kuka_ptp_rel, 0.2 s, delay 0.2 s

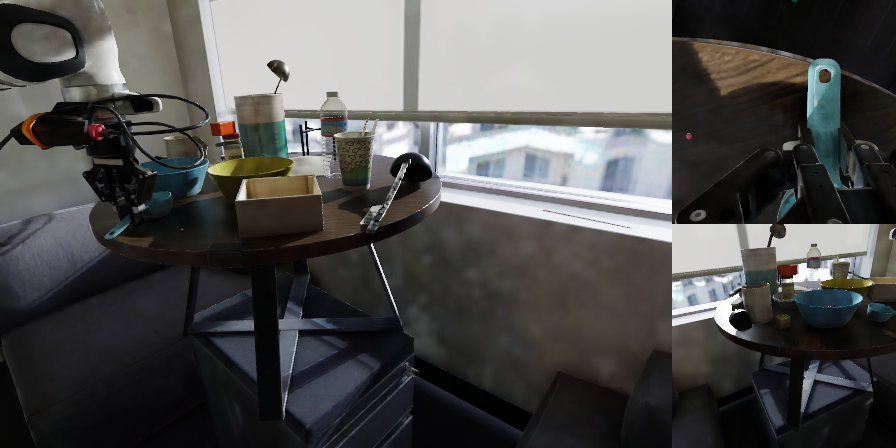R joints 4 -30 3 -157 1 128 -10, 359 41 17, 1 0 -100, -30 95 -1, 22. Camera 64 -607 227, 76 54 -36, 57 -82 -5

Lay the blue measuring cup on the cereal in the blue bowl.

PTP_REL {A1 0.01, A2 -1.67, A3 -0.05, A4 1.87, A5 0.00, A6 -3.54, A7 -0.01}
GRIP(0.0)
